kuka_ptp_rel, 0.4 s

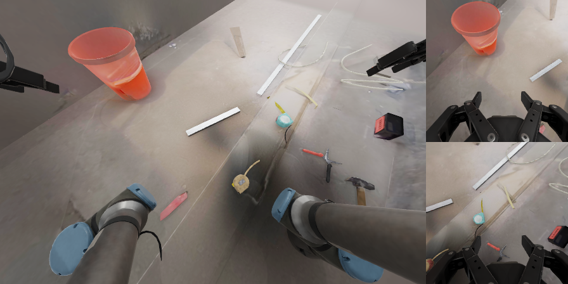R joints 52 -94 92 -98 -79 -47, 517 -552 344, 27 3 -96, 17 -98 2, 88. L joints -46 -54 -110 -85 73 42, 373 447 397, 47 0 -88, -1 -100 -1, 88. Camera 123 1 620, 43 1 -90, 1 -100 -1

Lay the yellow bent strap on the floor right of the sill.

R: PTP_REL {A1 5.23, A2 20.73, A3 -11.94, A4 -3.57, A5 -5.58, A6 -3.84}
